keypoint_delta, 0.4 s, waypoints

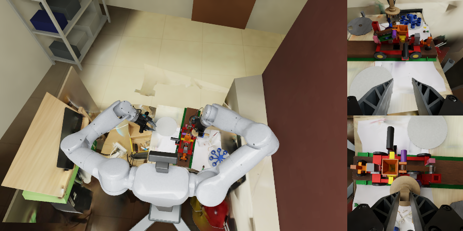R 167 1157 521, -23 97 5, 18 -1 98, 13. L -100 1164 537, 70 70 -13, -19 0 -98, 28. Camera 1355, 2 88 48, 100 -2 0

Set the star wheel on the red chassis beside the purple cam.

R500505500502500514498501489 L500500500499500495501500504
